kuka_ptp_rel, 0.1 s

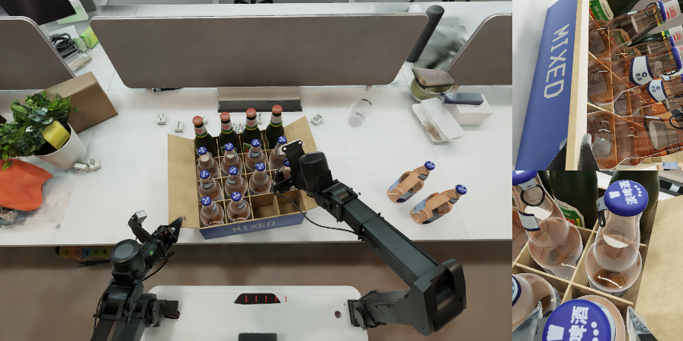R joints 29 87 64 -16 1 0, 393 -90 185, 68 37 -63, 47 -88 0, 61. L joints -6 19 14 -15 17 -55, 234 226 154, 84 -40 -37, 9 -56 82, 4. Camera -8 2 896, 48 0 -87, 0 -100 0

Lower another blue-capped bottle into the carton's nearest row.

R: PTP_REL {A1 -0.25, A2 -2.43, A3 -0.48, A4 -1.82, A5 0.14, A6 0.08}
R: GRIP(62.4)
L: GRIP(0.0)
